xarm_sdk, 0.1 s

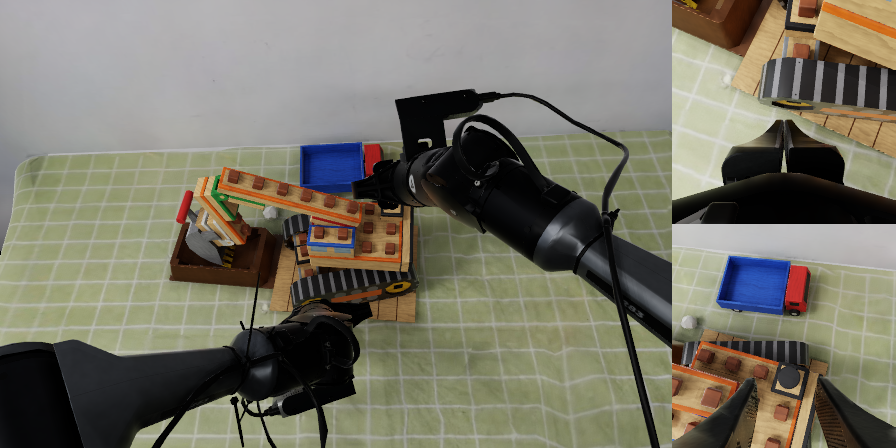R 394 -53 213, 58 19 -79, 22 -97 -7, 36. L 272 67 57, 48 15 -86, 31 -95 0, 0. Camera 13 -3 711, 54 5 -84, 1 -100 -5
right.set_servo_cartesian([393.8, -52.5, 212.9, -174.8, -37.2, 9.7])
right.set_gripper_position(306)
left.set_servo_cartesian([272.1, 66.9, 57.1, 179.7, -30.2, 18.3])
left.set_gripper_position(0)

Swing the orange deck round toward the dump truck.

right.set_servo_cartesian([393.9, -52.6, 212.9, -174.9, -37.2, 9.7])
right.set_gripper_position(308)
left.set_servo_cartesian([275.0, 66.7, 45.0, 179.7, -30.0, 18.1])
